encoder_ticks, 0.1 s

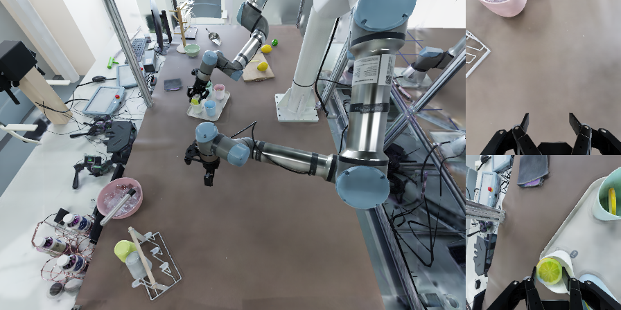R joints 35 -26 52 -58 95 138, 663 47 91, 40 15 -91, -85 -30 -42, 57. L joints -69 -91 -99 -103 -132 -19, 498 635 161, 0 0 -100, -18 -98 0, 87. Camera 400 1125 1028, 1 -58 -82, -100 -2 0
2448,1747,2636,1383,3127,3615,57,1267,1014,927,881,550,1826,87

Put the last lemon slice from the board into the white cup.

2452,1744,2652,1369,3129,3614,72,1267,1014,927,881,550,1826,88
